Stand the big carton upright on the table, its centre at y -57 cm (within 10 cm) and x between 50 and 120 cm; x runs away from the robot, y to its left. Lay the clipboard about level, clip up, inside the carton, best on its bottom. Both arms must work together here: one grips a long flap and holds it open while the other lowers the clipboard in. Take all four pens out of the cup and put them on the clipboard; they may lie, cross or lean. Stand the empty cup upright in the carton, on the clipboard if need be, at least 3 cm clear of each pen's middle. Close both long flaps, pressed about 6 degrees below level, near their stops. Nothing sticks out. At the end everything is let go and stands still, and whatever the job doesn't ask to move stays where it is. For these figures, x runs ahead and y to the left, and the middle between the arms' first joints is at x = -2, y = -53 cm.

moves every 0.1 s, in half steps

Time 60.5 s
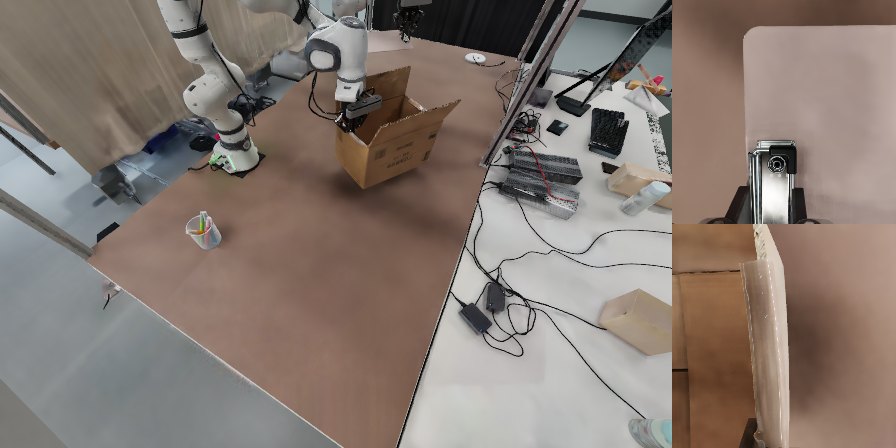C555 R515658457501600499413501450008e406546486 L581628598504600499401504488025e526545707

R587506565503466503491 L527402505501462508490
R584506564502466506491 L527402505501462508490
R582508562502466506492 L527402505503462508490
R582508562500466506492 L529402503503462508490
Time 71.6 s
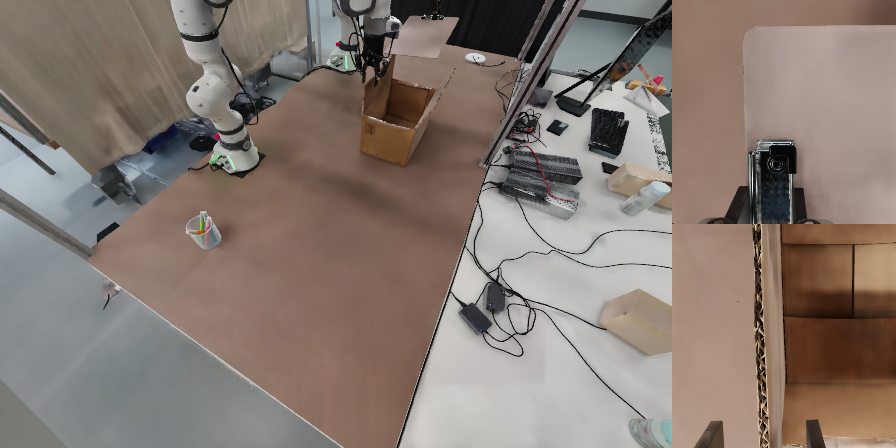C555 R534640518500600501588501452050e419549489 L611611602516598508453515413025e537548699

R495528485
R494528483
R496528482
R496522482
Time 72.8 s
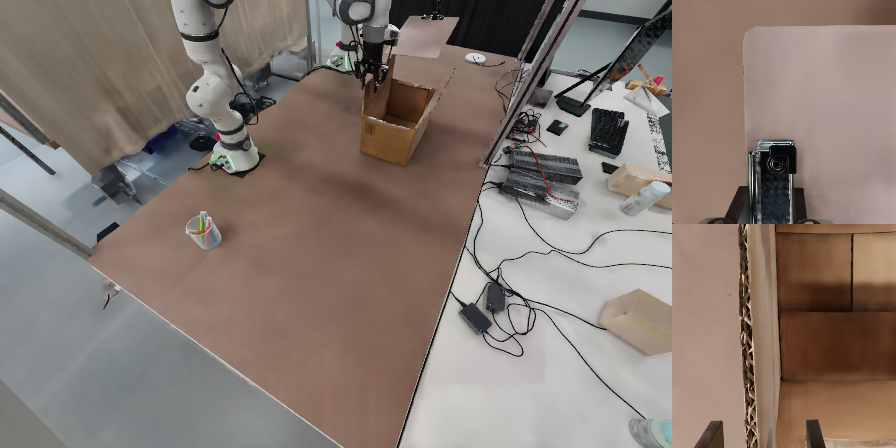C555 R534645516500600499588499452050e420549489 L611611602516598508453515413025e537548699

R496494499
R498498501
hold
hold
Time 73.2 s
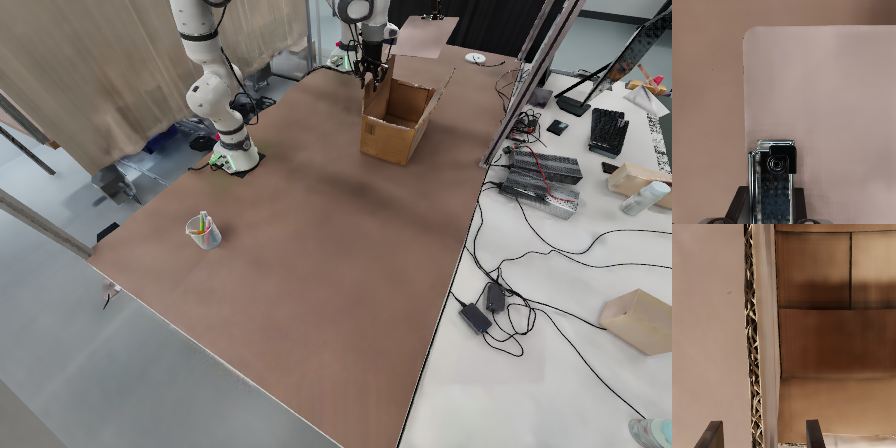C555 R534644515501600499588499452050e419549489 L611611602516598508453515413025e537548699

hold
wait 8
R503500501503500501460
R503500501503500501460
R503500501503500501460
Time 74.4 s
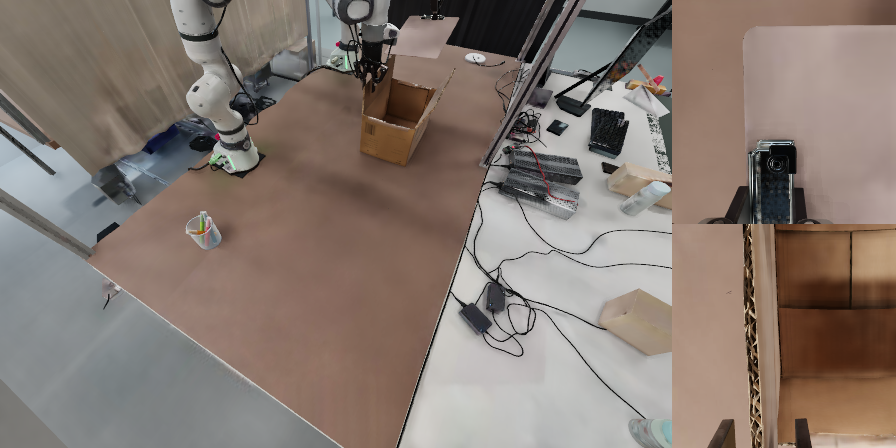C555 R534645515501600499587499452033e419549489 L611611602516598508453515413025e537548699

R501500504503500501462
R501498504503500501472
R501498504502500499482
R501498504502500499491
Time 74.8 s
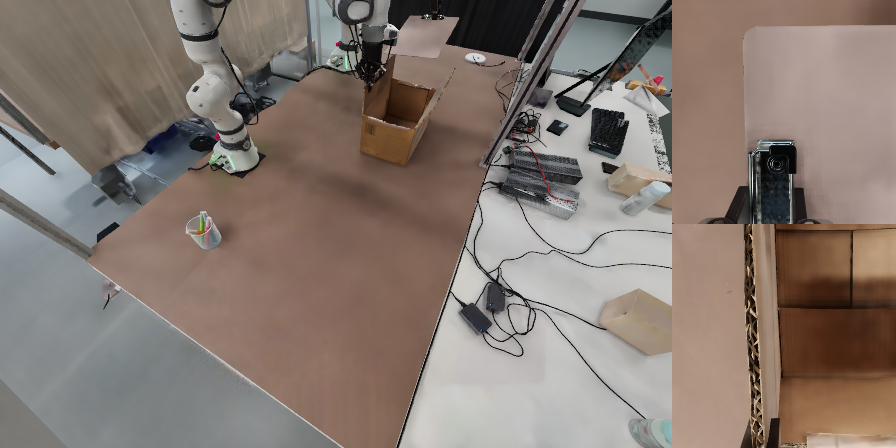C555 R534645515500600499587499451007e419549489 L611611602516598508453515413025e537548699

R501496504502500499493
R501496504502500499493
R501496504502500499493
R501496504
R503496503
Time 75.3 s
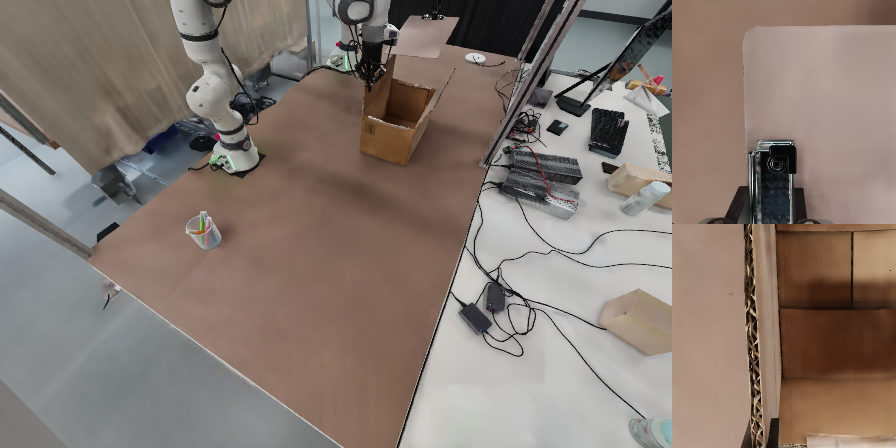C555 R533645515500600500587499451007e419549489 L611611602516598508453515413025e537548699

R503498501
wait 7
R493500505493498492493 L491502486
R486502507487498481493 L482504473503500497490
R477504508482498473493 L475506458504500494490
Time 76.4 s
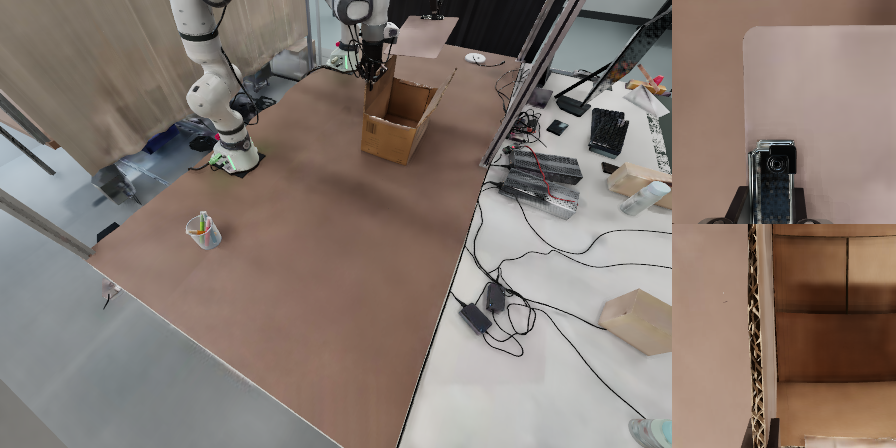C555 R535645517503600500588497452007e419549490 L610611601516598508452515413025e537548699

R463504505478502468493 L471506449506500494490
R453504500475504464493 L474508444507498491490
R450504497474504463493 L479508442509498490490
R449506493472504463493 L483508440509498488490
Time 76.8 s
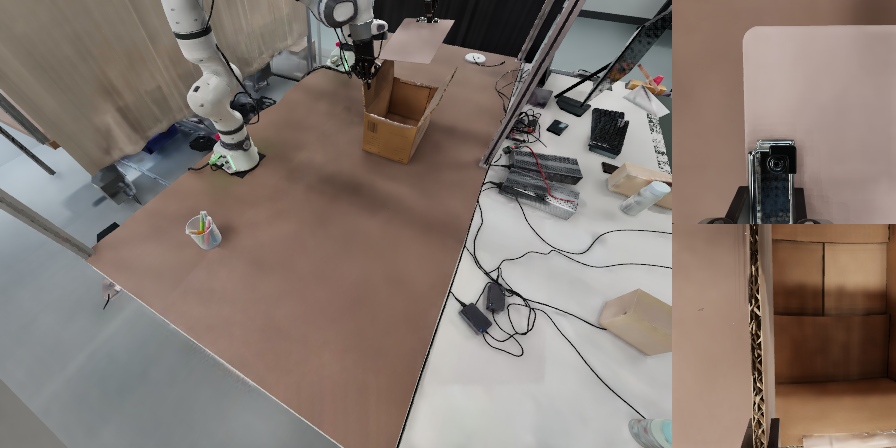C555 R533645521521597491586477454007e409547494 L603611595519598510452518414025e537549696

R450508490474504463493 L485508440509498488490
R450510490474504463493 L484508438509496488490
R451512488474504463493 L482506438507496491490
R451512488474504463493 L482506438507496491490
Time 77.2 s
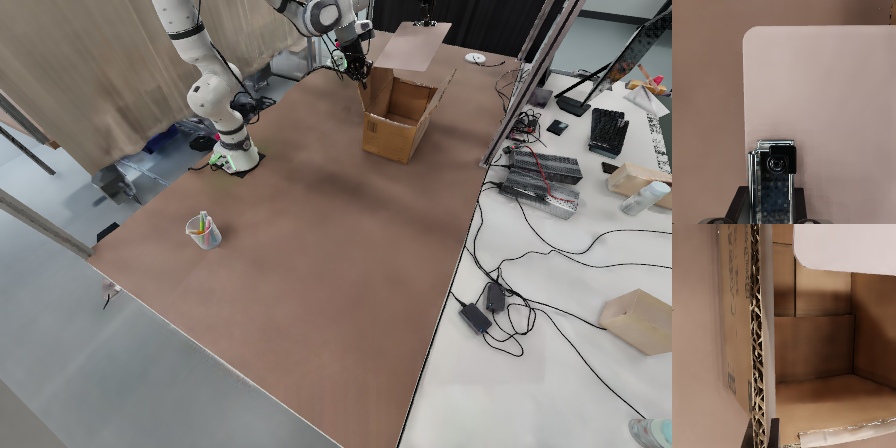C555 R530647523538591482580458457007e399545498 L599612588523596513452523415025e539551691

R453514487475506464493 L484506438507496489490
R458514483475506466493 L487506441507496489490
R463514479479506469493 L489506445507498489490
R469512477480504473493 L491506450506498492490
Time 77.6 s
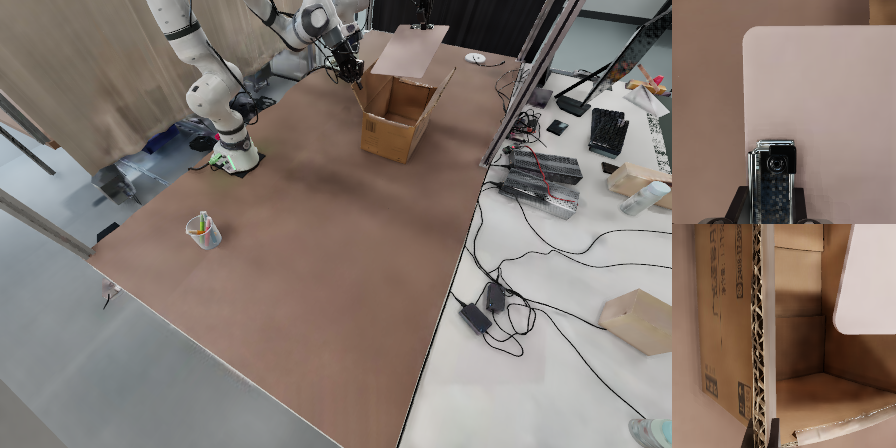C555 R526648525552582474572442461007e393546501 L595613582526595516452527416025e541553685

R474508473484504480493 L499504462504496492490
R477508472488506483493 L501502466502496493490
R479508471488506483493 L502502470502496493490
R482508473488506483493 L500502470504496492490
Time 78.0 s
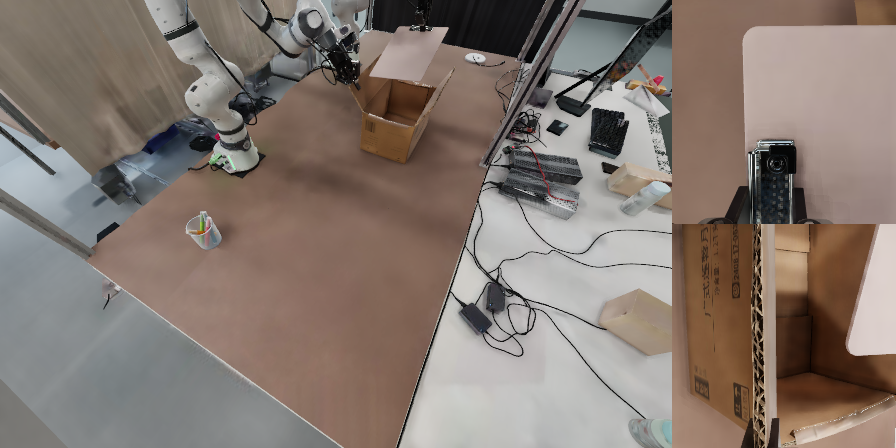C555 R524649526557577471568436464007e390546504 L594613579527595517453528417025e542555682

R482508473488506483493 L497502469504496492490
R482508473488506483493 L497504467504496492490
R484508472488506485493 L497504469502498493490
R486506471490506489493 L501504474502498495490
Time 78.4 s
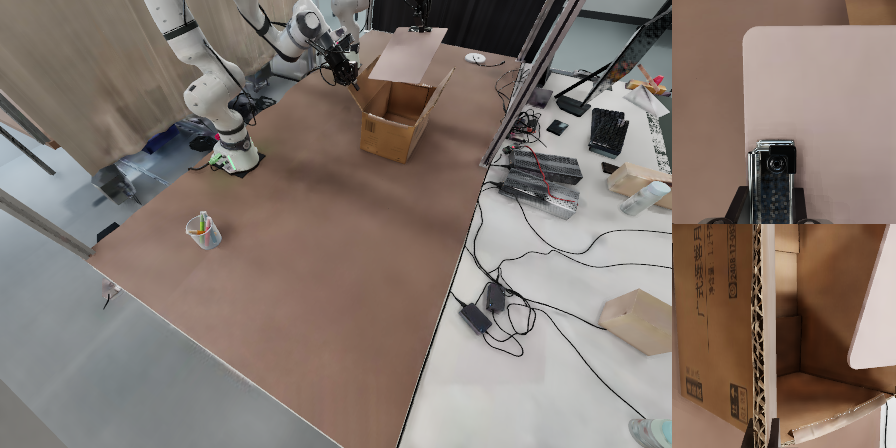C555 R523650526561573469564431466006e388547507 L592613576528594518453530417025e542556679

R487504471492506490493 L506504481502496495490
R489502470494506494493 L507502485501496496490
R489502470494506494493 L507502485501496496490
R491502469494506494493 L507502485501496496490
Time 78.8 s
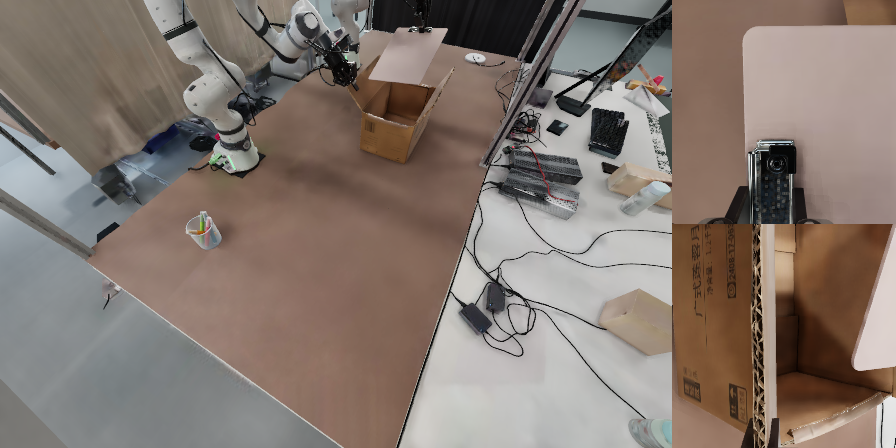C555 R523650526563571468563430467006e387547508 L593613575528594518453530417025e542557678

R492502471494506496493 L504504488
R493502475495506498493 L503504490
R496500482 L500504494
R499500490
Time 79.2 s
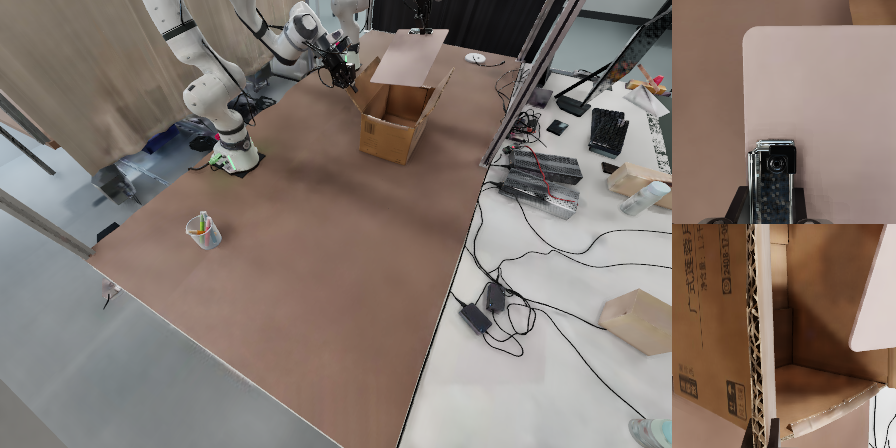C555 R521650523563569465561428467006e385548510 L593614574529594519455531416025e543559676

hold
L501496502
L501496504
R503500503
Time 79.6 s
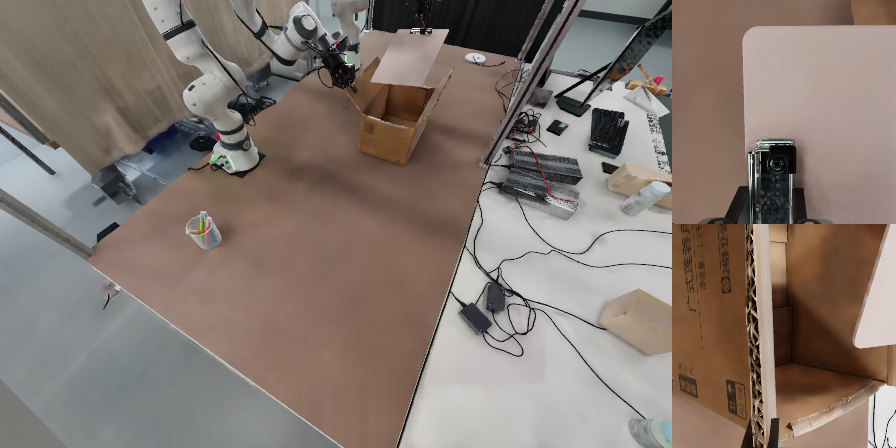C555 R521650522563569465561428467006e384548510 L593614574529594519455531416025e543559676

R503500503
R503500503
R503500503
R503500503
R503500503
R503500503
R504500505
R502500506
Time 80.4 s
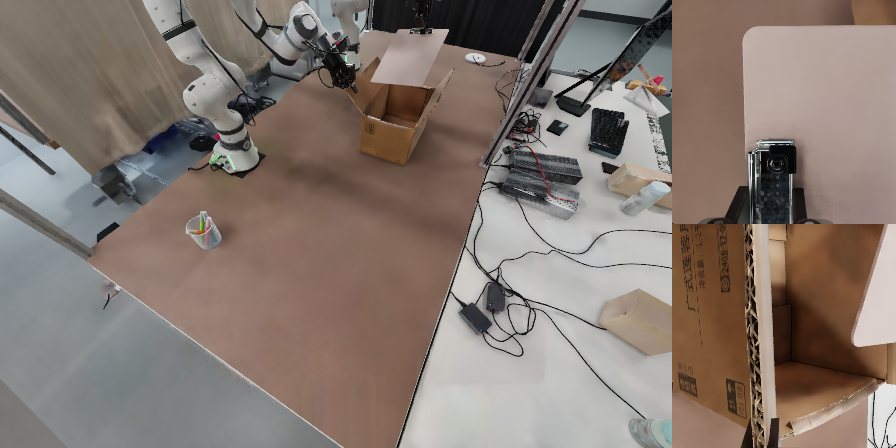C555 R521650522563569464561428467006e385548510 L593614574529594519455531416025e543559676

R502500506
R502500506
R500502506
R499502504
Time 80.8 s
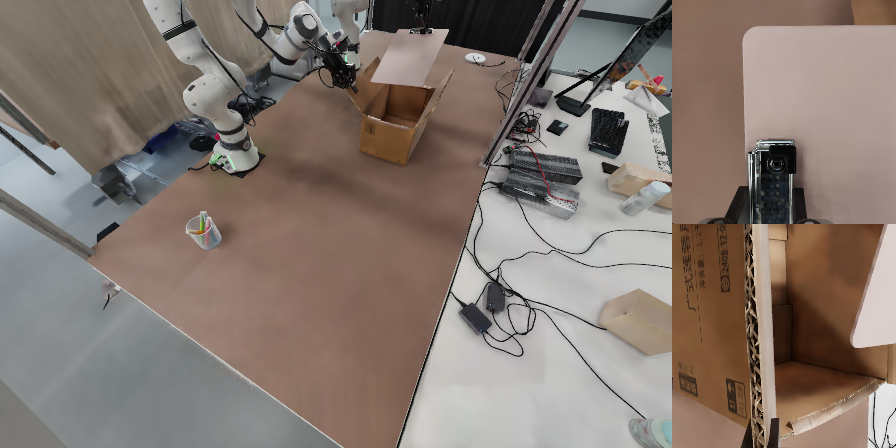C555 R522650522562569464561428466006e385548510 L593613574529594519455531416025e543559676

R499500504
R499500504
R499500504 L493506486502504489490
R499500504 L487514469503506480490
R499500504 L483520451503510473490
R499500504 L478526433502510470490
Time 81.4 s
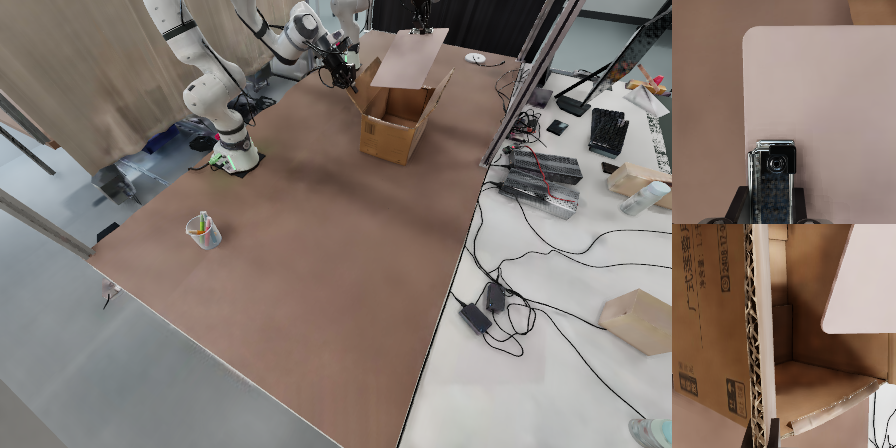C555 R522650522562569464561428466006e385548510 L592614572538590521455538419025e542559675

R499500504 L485536422500510470490
R499500504 L495542415496508472490
R499500504 L500556417496506478490
R499500504 L502568421496504482490
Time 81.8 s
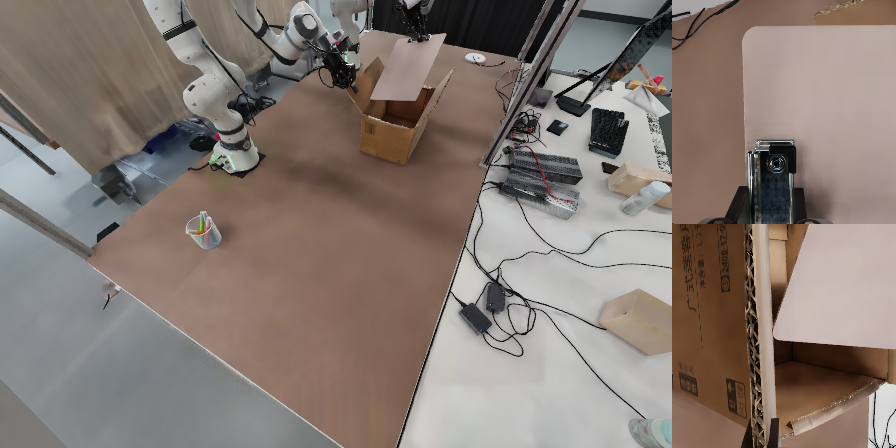C555 R522650522562569464561428466006e385548510 L591618565552583520456546423025e540562670

R499500504 L498578429496500489490
R499500504 L490590431498500494490
R499500504 L489594438
L492594441
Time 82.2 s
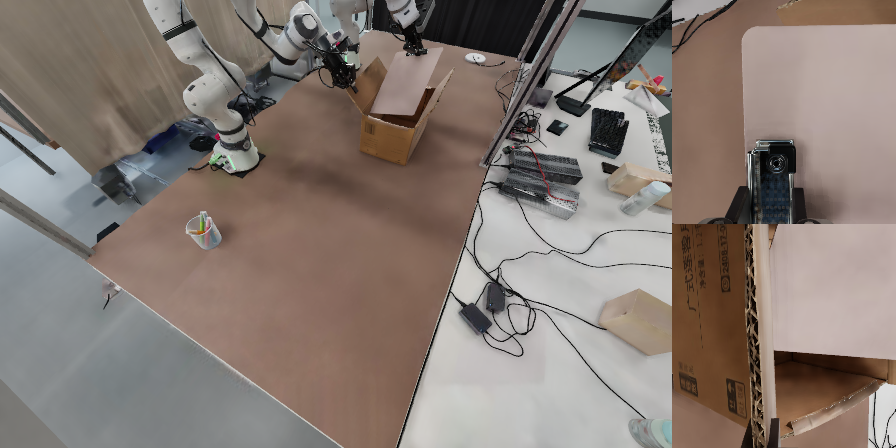C555 R522650522562569464561428466006e385548510 L589630560554581522457549424025e540567664

L497592450493498498490
L499592456493498498490
L500592464493498498490
L499594468492498496490
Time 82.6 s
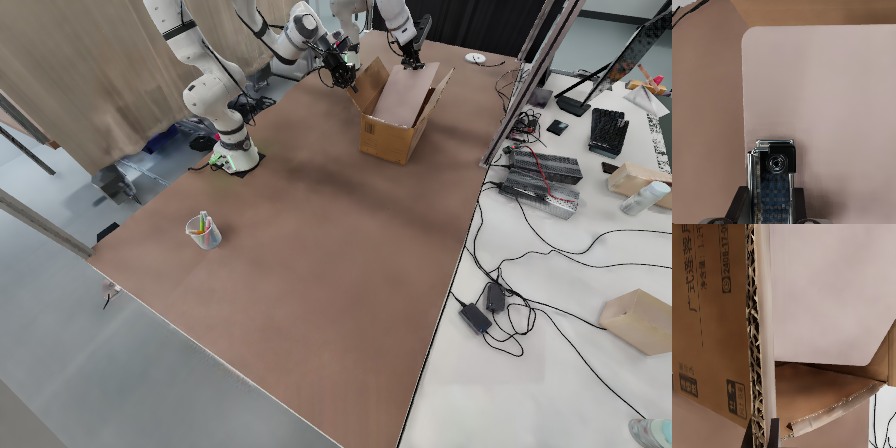C555 R521650523563569465561428467006e385548510 L589642557554581522457549424025e541571660

L499596473492498496490
L498596475492500496490
L498594477494498500490
L499594479493496505490
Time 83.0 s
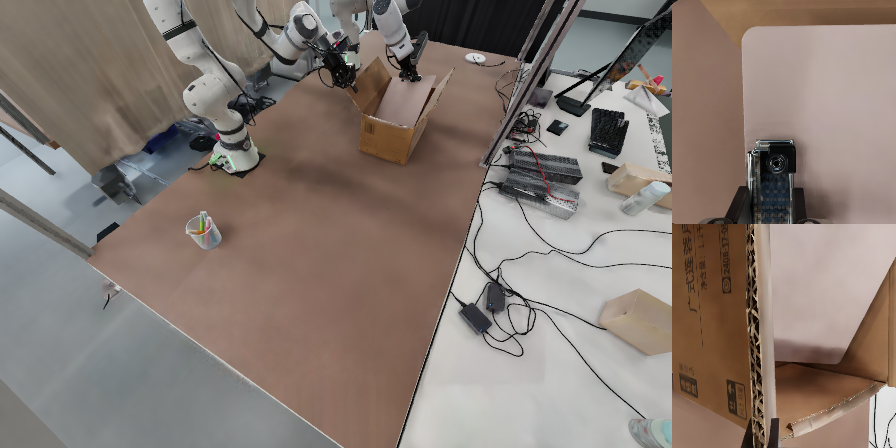C555 R522650523563570465561428467006e385548510 L589655556554582522457549424025e543574658

L502590480491494510490
L502590480489492517490
L500588483489490523490
L501588485489488527490
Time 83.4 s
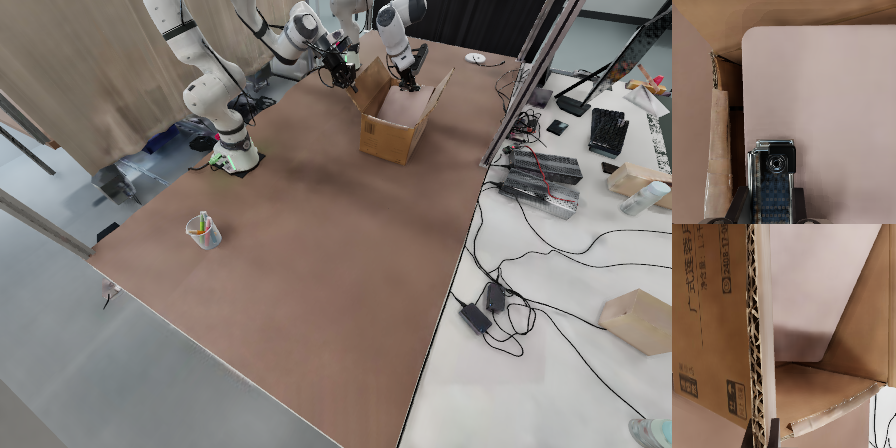C555 R522650523563570465561428467006e385548510 L590666556548585522456545422025e546577657

L498584484489486529490
L497582480490488531490
L494580477492490531490
L494576470492490532490
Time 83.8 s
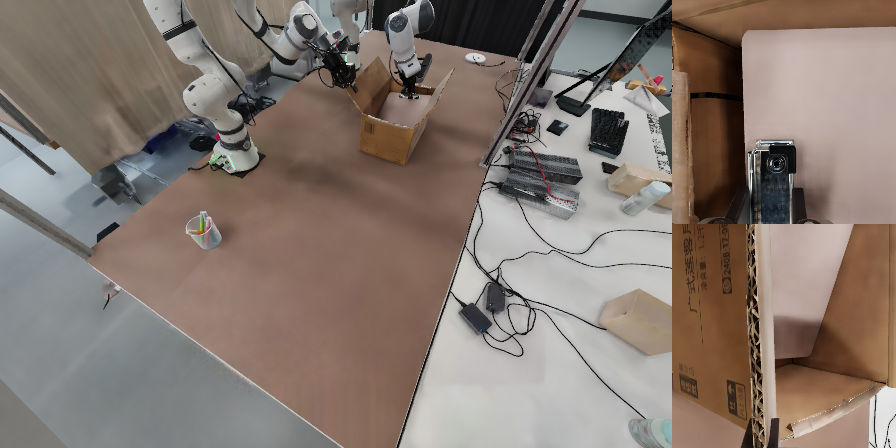C555 R522650523563570465561428467006e385548510 L591676557535591523456538419025e550580656

L492572467494490532490
R501500496 L494572464494492532490
R501500496 L494570464495492527490
R499500496 L494566466497494522490
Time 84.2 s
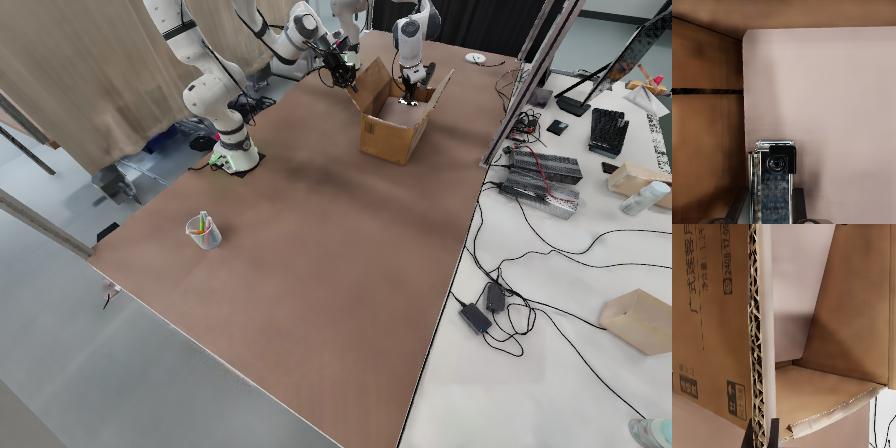C555 R522650523563570465561428467006e385548510 L591682557524594524455533417025e554584654

R499500496 L495562468500494517490
L494558472500496513490
L496548476501496508490
L495544480503496508490
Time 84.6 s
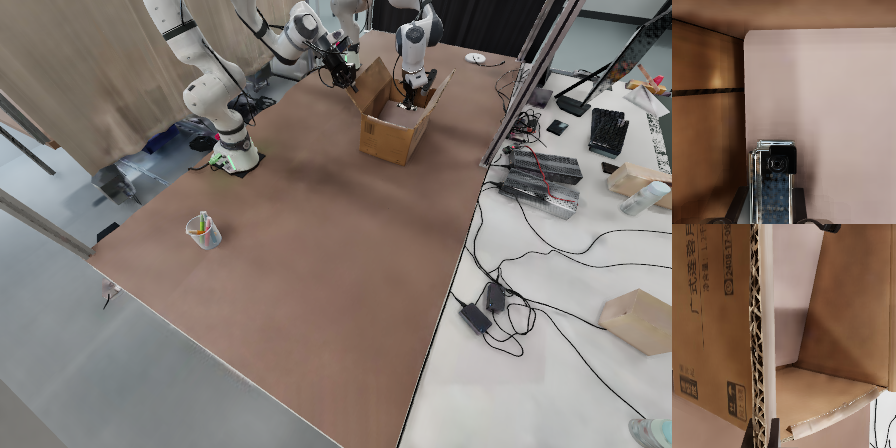C555 R522650523563570465561428467006e385548510 L591688555518595524454530417025e555589652

L497544484502496506490
L497544486504496505490
L496546489503496503490
L497546491505496502490
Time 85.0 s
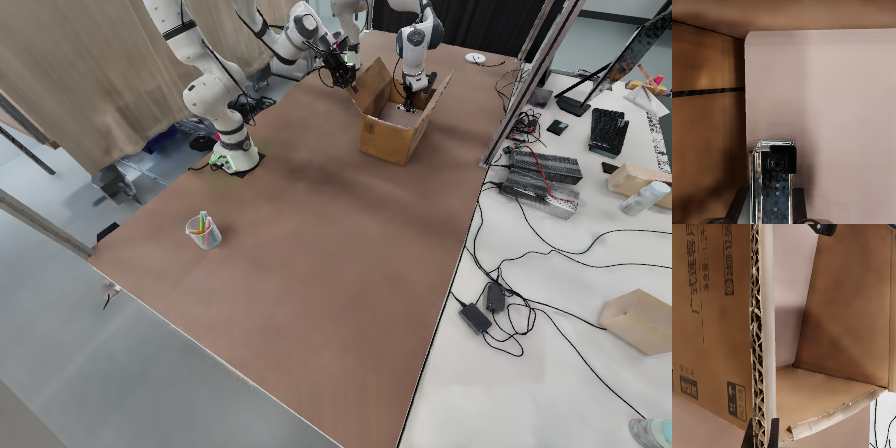C555 R522650523563570465561428467006e385548510 L591690555517595525454530417025e556591651

L497548491505496502490
L497544492505496502490
L497542492
L497538492
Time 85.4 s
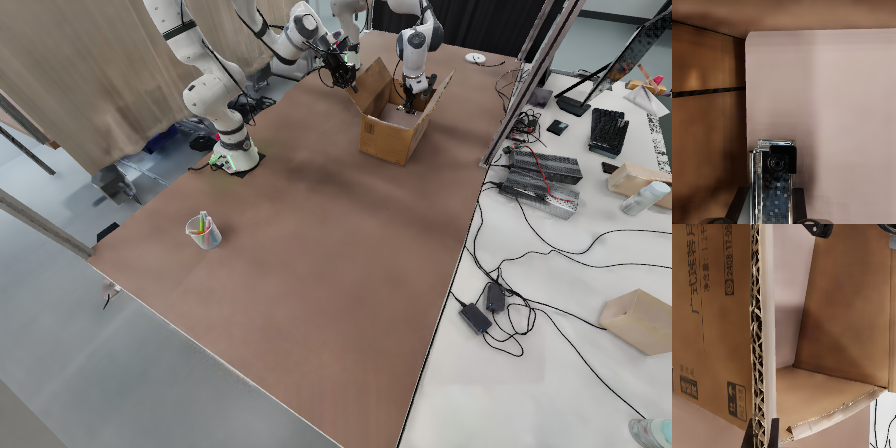C555 R522650523563570465561428467006e385548510 L591692554516595526454530417025e556593650

L497534492
L497532492
L497530492
L497528492
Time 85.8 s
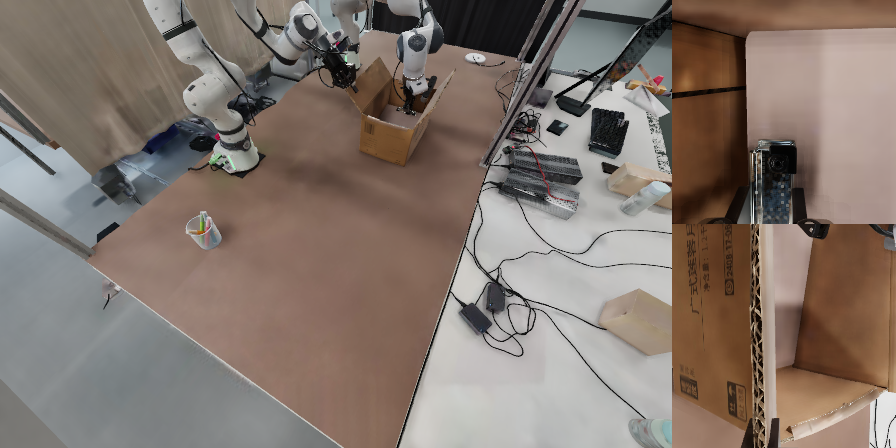C555 R522650523563570465561428467006e385548510 L591694554516595527454531417025e556595649

L497522492
L497516491
L497514491
L497512491
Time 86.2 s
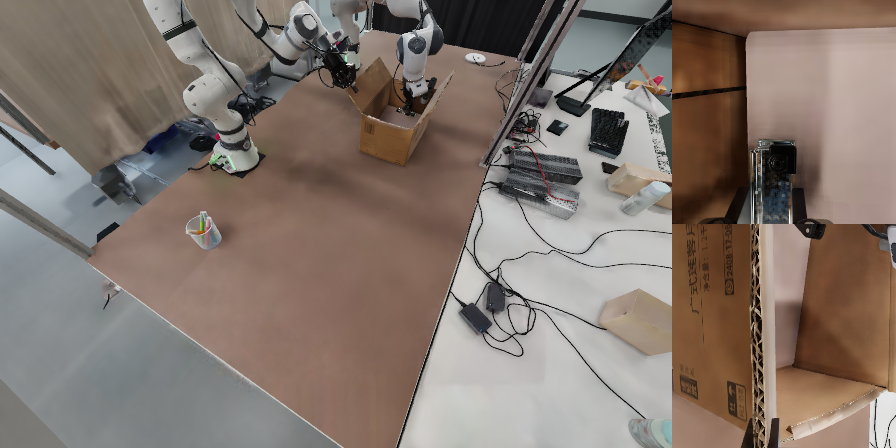C555 R522650523563570465561428467006e385548510 L591695555515595528454532417025e556596649

L497512491
L497510491
L497510491
L497508491
L497508491
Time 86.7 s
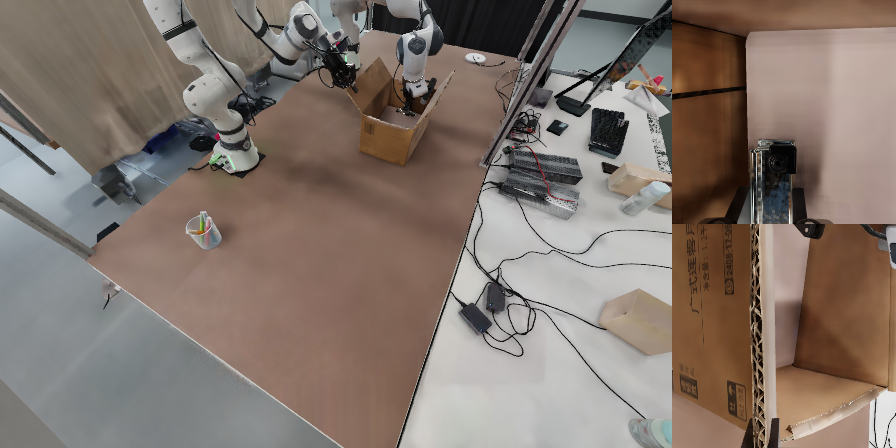C555 R522650522563570465561428467006e385548510 L591695554515595528454532417025e556597649

L496508489497498499514
L493508486497498499509
L492502484497498499509
L493494479
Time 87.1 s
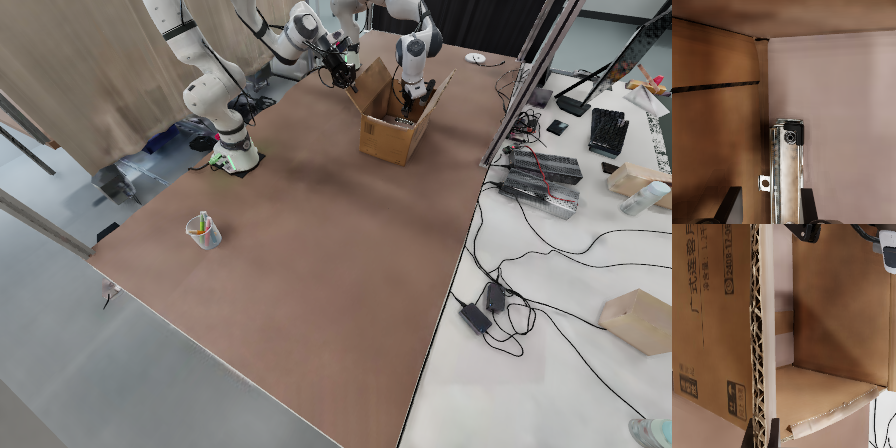C555 R522650522563570465561428467006e385548510 L589697554515595529454532418035e555598648

L498486482
L502482487
L504484492
L505486496
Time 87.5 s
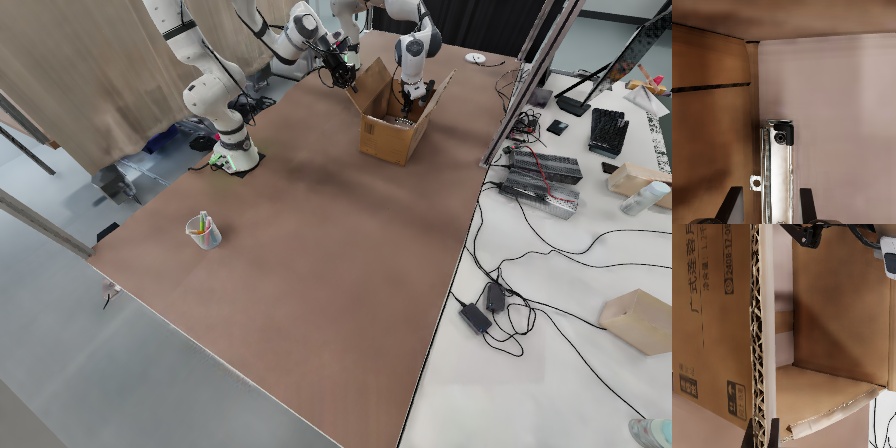C555 R521650522563570465561428467006e385548510 L589696552516595528454532417034e555599647

L505488496
L503488497
L501490497
L499494498
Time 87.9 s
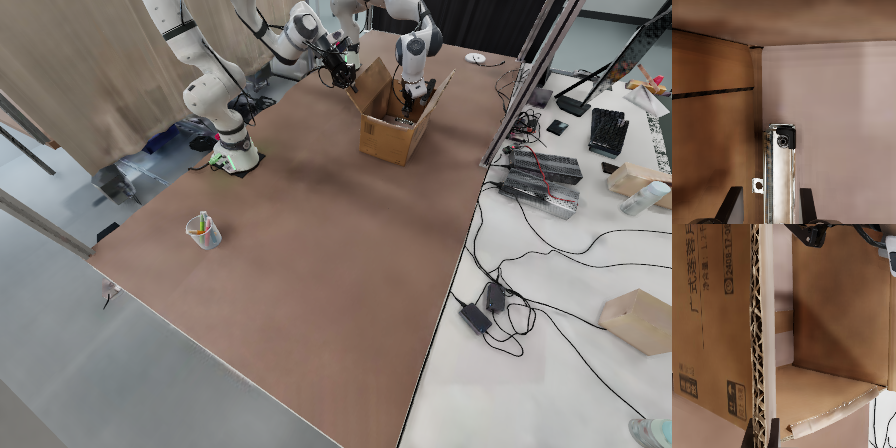C555 R521650522563570465561428467006e385548510 L590695552516595527454532417034e555599647

L498496501
hold
hold
hold
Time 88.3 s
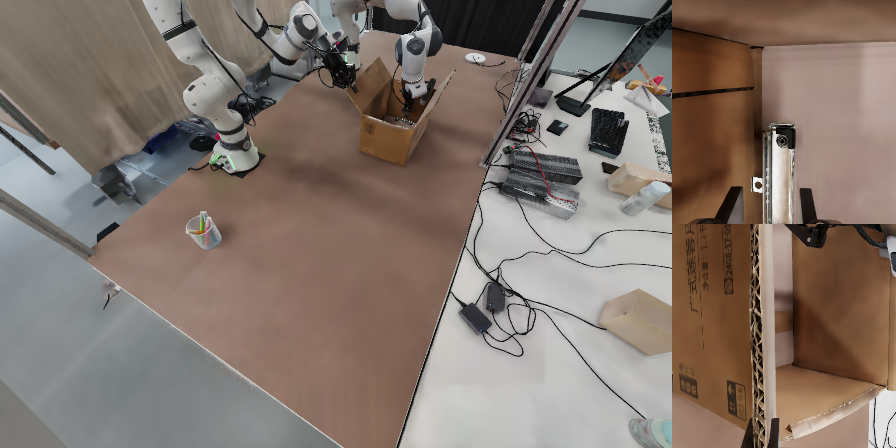C555 R521650522563570465561428467006e385548510 L590695552516595527455532416034e555599647

hold
hold
R501500502502500499529 L492474490
R501500502502500499529 L486448478
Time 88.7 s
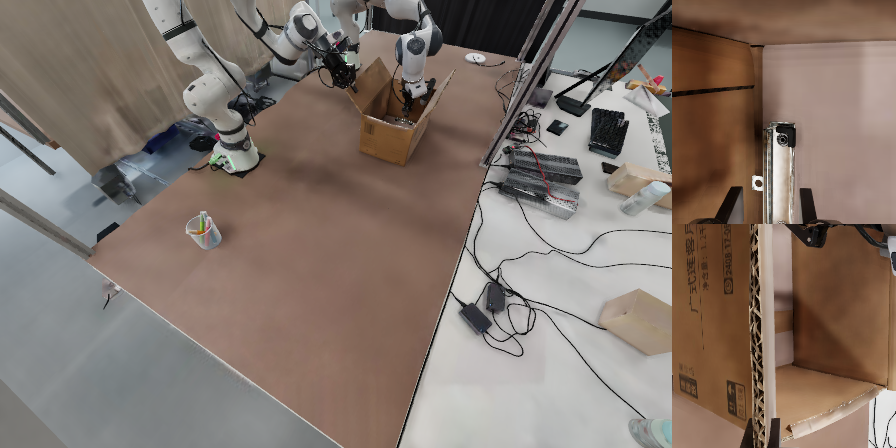C555 R521650522563569464561428467012e384548510 L589694552515595528455532416034e554599647

R484494478502500499528 L481422477496502501500
R465490455500498500519 L479410478491502505500
R450486437500498500510 L482406491488504508500
R442482427 L487402505487504511500
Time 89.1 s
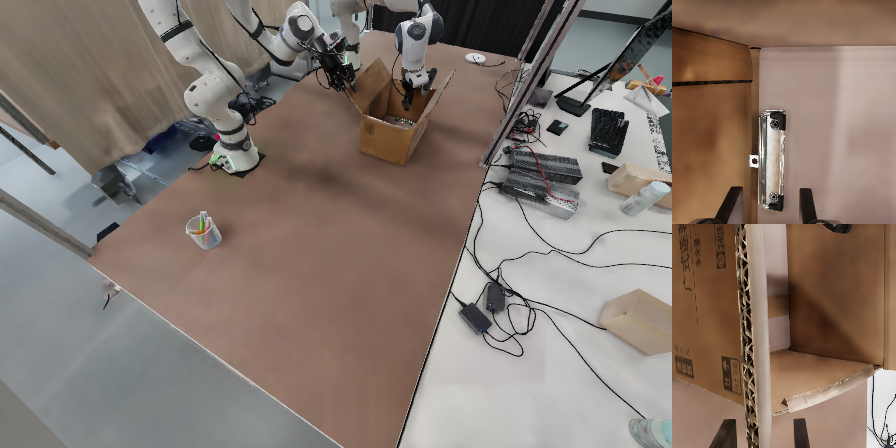C555 R518649516562569463560428465036e379549509 L586681547514596523456527414034e552595648

R439480424503496501500 L486402515487504511500
R439480424 L485404524487504511500
R443484423508500504500 L484406531485506512500
R447488421510502505500 L484408531483506512500
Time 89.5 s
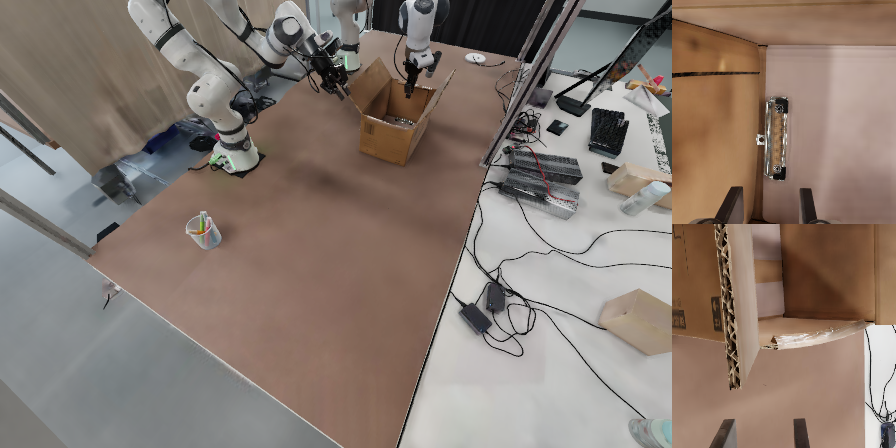C555 R510645503561569462559428463036e366551506 L585666548509598517456519412034e553586653

R454496419515508507500 L487412534481506511500
R459500415519514510500 L493414539479506512500
R467506412522520513500 L499418545474508511500
R472510410524524515500 L504420552472508512500
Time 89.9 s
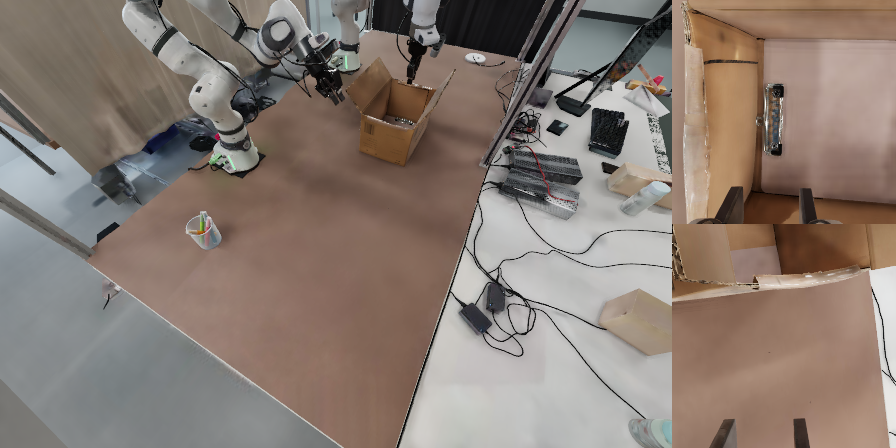C555 R504643490556574463555434450036e359553501 L584652551501600507455507411034e554574663

R479514410527528516500 L509424562471506513500
R482516409529530517500 L512428570470506511500
R484518408530530519500e528482454 L517434577468506511500
R489514408530530519500 L518440581467506509500
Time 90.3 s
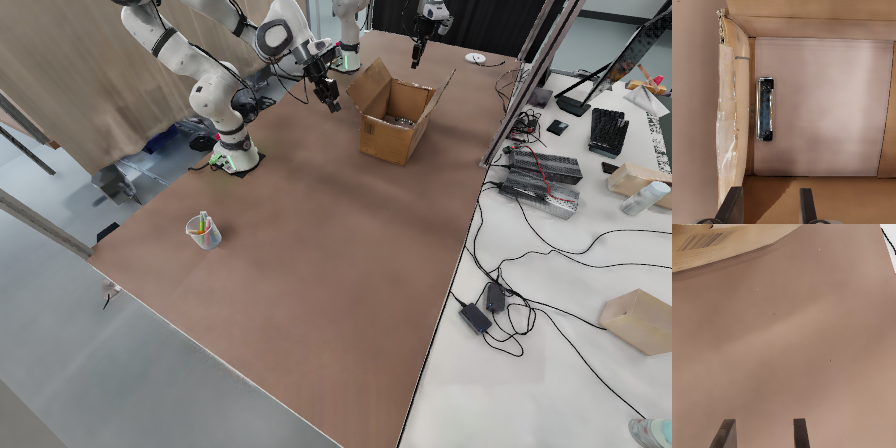C555 R500643475545582465547445431036e358553497 L587640557492599492455489411034e554563677

R491512410530530519500 L522448586467504509500
R494514411530530519500 L524452587467504508500
R489516410530532519500 L527456588467502508500
R487518409530534519500 L529458587469502507500
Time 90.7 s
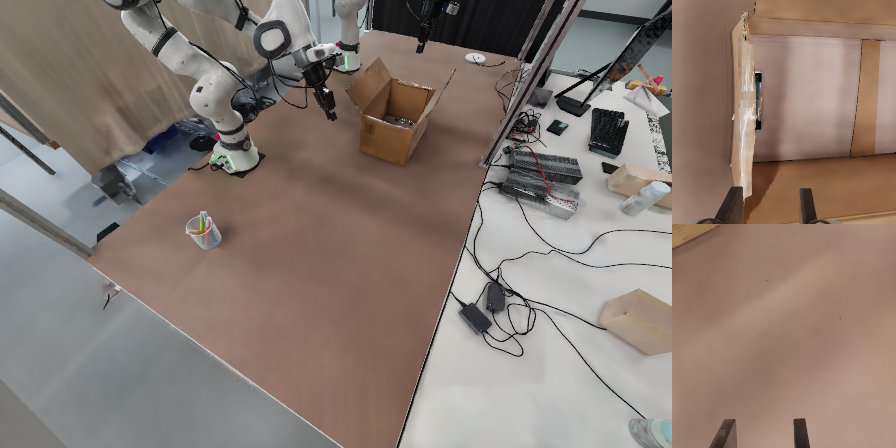C555 R496643462535589472535460415036e360552493 L591630567482595476457470415034e549554691

R479518406528536518500 L531460587468502505500
R472518404526538518500 L532460584468502505500
R463520403523540517500 L534462583468500505500
R455520403522542515500 L536462583468500505500
